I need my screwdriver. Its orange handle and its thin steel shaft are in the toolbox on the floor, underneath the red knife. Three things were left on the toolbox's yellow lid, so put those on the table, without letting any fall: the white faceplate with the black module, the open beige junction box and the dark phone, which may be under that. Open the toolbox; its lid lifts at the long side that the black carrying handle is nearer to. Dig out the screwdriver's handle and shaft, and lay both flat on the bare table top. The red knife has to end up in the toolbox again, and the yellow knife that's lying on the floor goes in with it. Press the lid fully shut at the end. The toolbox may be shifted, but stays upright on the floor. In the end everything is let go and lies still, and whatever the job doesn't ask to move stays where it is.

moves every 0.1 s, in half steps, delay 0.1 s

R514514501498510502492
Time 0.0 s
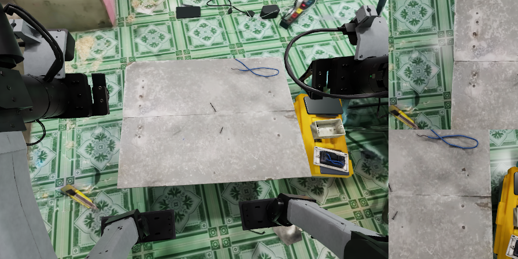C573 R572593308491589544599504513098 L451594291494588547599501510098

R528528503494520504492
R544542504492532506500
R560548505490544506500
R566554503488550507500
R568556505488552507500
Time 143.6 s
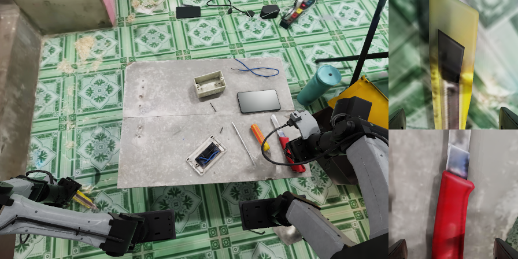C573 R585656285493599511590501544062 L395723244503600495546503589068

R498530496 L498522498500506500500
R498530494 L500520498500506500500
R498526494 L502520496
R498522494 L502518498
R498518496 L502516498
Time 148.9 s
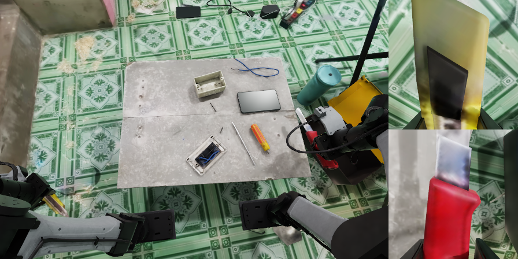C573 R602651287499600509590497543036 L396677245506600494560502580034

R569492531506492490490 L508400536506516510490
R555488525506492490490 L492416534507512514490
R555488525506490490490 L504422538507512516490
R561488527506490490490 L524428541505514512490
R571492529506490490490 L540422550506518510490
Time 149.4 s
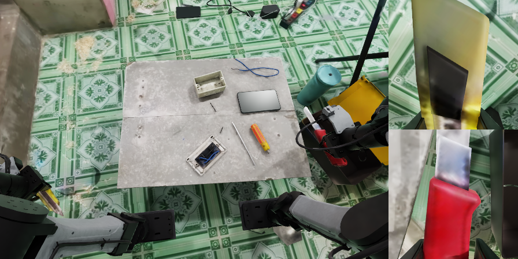C573 R612653290502599510589494544036 L400664250505600494567501575034

R555490525504492490490 L528438539506512510490
R555490525504492490490 L538452540506510508490
R561490527504492490490 L550460542506510506490
R573494528506492490490 L568460551506514506490
R559492523504492490490 L556470537506508506490
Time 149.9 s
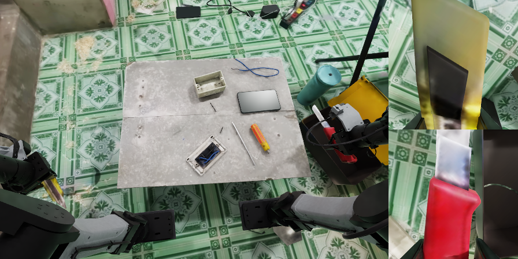C573 R621655293504599511588491546036 L409655258502600495576502566034

R557492523504492490490 L560480535506506504490
R561494525504492490490 L568488535504506502490
R573496526506492490490 L580490544504510502490
R559494521504492490490 L562490533504506502490
R557496521504492490490 L562492533504504502490
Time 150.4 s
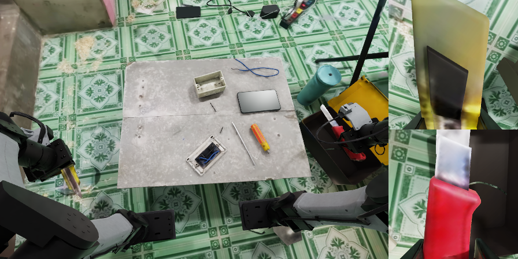C573 R630658295507599511587489547036 L421653267501600496582501557034

R559502521504492490490 L568494535504504502490
R569508521504492490490 L582494542504508502490
R555502517502494492490 L563492529506504502490
R555504517504492492490 L561492529506502502490
R561506519504494490490 L566494533506504502490
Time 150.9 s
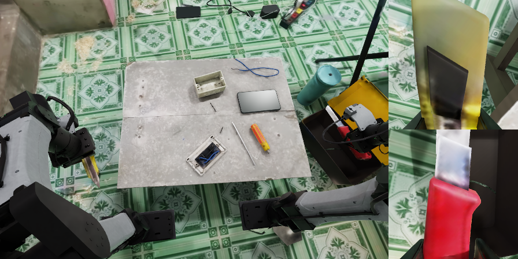C573 R639663297510599512586486549036 L435653275501600497587501549034

R567514519504494490490 L578496542506508502490
R551508515502494492490 L561496529
R551510513502492492490 L561494529506502500490
R557512515504494492490 L566494533506502502490
R565520515504494492490 L578494542506506500490
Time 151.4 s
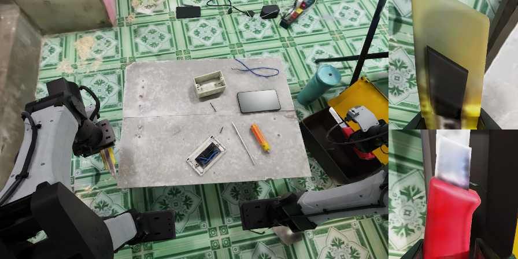C573 R647669298512598513585483550036 L449653282501600497591501541034

R551514513502494494490 L556494533506502500490
R547518512504494494490 L554494539506502500490
R547522512504494492490 L560494547506504502490
R552530509504494492490 L573494558508508502490
R540522506502494494490 L554492547508504502490
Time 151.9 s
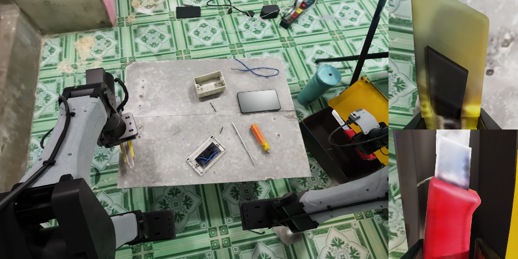C573 R652676298513598513585482550036 L460654288501600497594501533034

R540522508502494496490 L554492547508502500490
R544526508504494494490 L560490549508504500490
R550536508504494494490 L573492556508508500490
R538526504504496496490 L558492545506504500490
R536528506504494496490 L558492545506504500490
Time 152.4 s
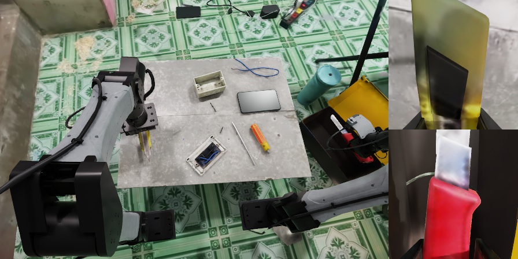C573 R657685296514598512584482551036 L472654296500600498597500526034

R538528508504494494490 L564492547506506500490
R538540506504494496490 L575492554508510500490
R532530504504496498490 L558492541506506500490
R534534504504496498490 L556500539506506500490
R536538506506496496490 L558508541506506500490
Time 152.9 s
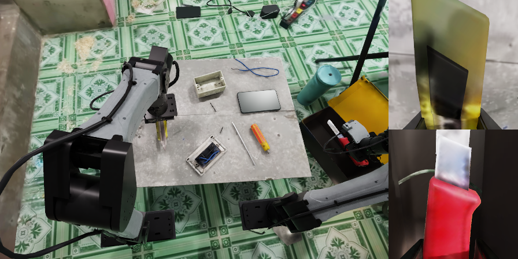C573 R661694295515598512584481551036 L485655305500600500598500517034

R536544506506494496490 L564514541504508500490
R524530503504494498490 L545508528504504500490
R526526505504494498490 L525512521506502498490
R532524510506494496490 L511514515508500498490
R532528508506496496490 L510520510
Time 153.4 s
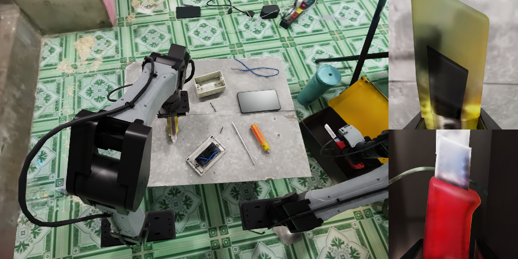C573 R663702294515598512584481551036 L491658310501600502599499513034

R526526505504496498490 L508522498
R524518507504496498490 L504526490
R527512511506496496490 L505524488
R528510509506496496490 L505522488
R526512507506496496490 L505520488
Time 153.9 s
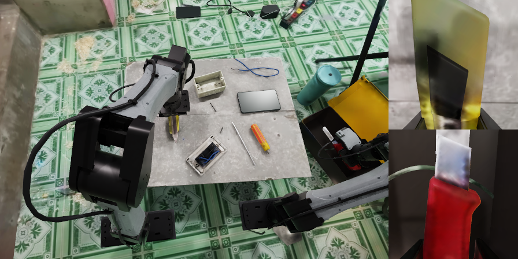C573 R664707293515598512584481551036 L491661311501600502599499513034

R524514509506496498490 L504520490
R524514509504494498490 L504522490
R521508511504494498490 L504518490
R521500511506496496490 L505512488
R521496511506496496490 L504508490
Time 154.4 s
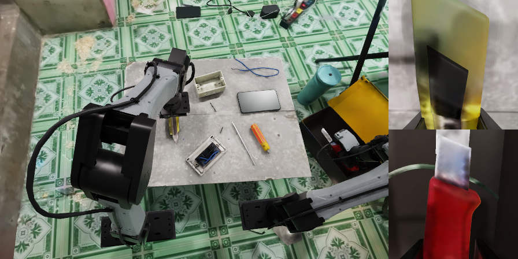C573 R664710292515598512584481551036 L491664310501600502599499513034

R521496511506496498490 L504508490
R517496511504496498490 L504508490
R517496511504496498490 L504508490
R515498511504496498490 L504508490
R517498511504496498490 L504508490
R518498509504496498490 L504504492
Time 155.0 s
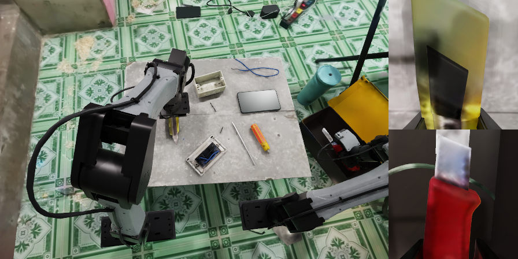C573 R665709292515598513584480551036 L491664310501600502599499513034

R518498509504496498490 L504502494
R515498511504496498490 L504502494
R515498511504496498490 L502502494
R516498509504496498490 L502502494
R515498511504496498490 L502500494
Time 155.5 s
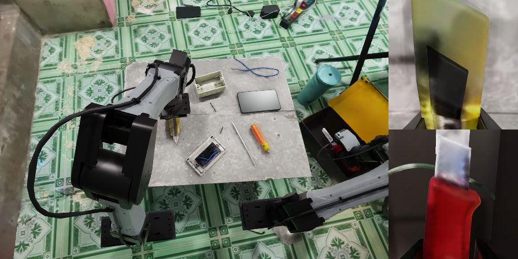C573 R665709292515598513584480551036 L492664310500600502599499514034

R517498511504496498490 L502500494
R517498511504496498490 L502500494
R517496511504496498490 L502500494
R518498509504496498490 L502500494
R517498511504496498490 L502500494
R515498511504496498490 L500500494
R516498509504496498490 L500500496
R516498509504496498490 L500500496
R516498509504496498490 L500500496
R515498511504496498490 L500500496
R517498511504496498490 L500500496
R516498509 L500500496
R512498507 L500500496
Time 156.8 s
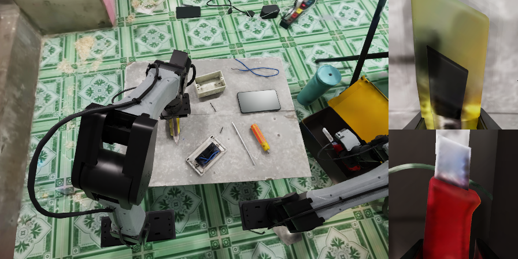C573 R666709293516598513583480552036 L492664310500600502599499514034

R510498506
R510498506
R520496509 L500500498498502500526
R527494513 L500498498498502500526
R525494511 L500498500500502500521
R514496507 L494498502
R508520502 L494498502
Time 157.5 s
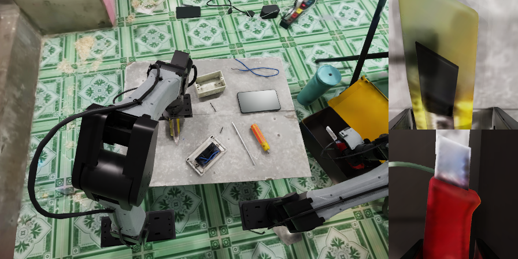C573 R669708294517597514583478552035 L493664309502600502599498513059

R510542502 L494498502
R510558500 L492468502
R512558503 L492438502
R514536505 L495434514
R514520507 L498408538518500497500
